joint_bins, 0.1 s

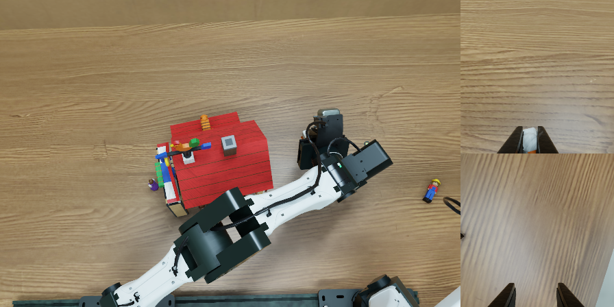R joints -59 56 49 -59 4 10, 102 -448 173, 13 -40 -91, -95 -32 0, 25. L joints -61 138 109 -35 -52 -53, 372 -160 91, 83 14 -55, 12 -99 -7, 8. Camera 34 36 906, 34 -1 -94, -3 -100 0

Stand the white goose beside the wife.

128 128 128 128 128 128 71 134 120 133 117 136 139 0
